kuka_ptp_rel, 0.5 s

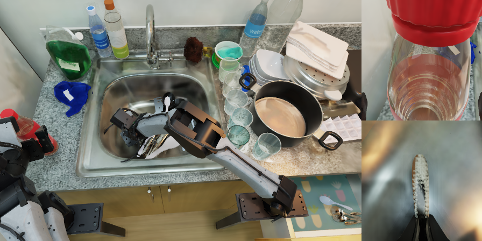R joints 56 160 112 -19 10 21, 339 146 -145, 36 22 -91, 55 -84 1, 9. L joints 38 18 12 -19 22 9, 216 403 150, 89 24 -39, 26 -97 1, 98. Camera -87 5 733, 48 -7 -87, -7 -100 4

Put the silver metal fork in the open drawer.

R: PTP_REL {A1 2.27, A2 1.37, A3 9.12, A4 -13.28, A5 7.86, A6 22.57}
R: GRIP(0.0)
L: PTP_REL {A1 5.55, A2 -2.15, A3 11.50, A4 -14.99, A5 4.76, A6 2.72}
L: GRIP(98.2)
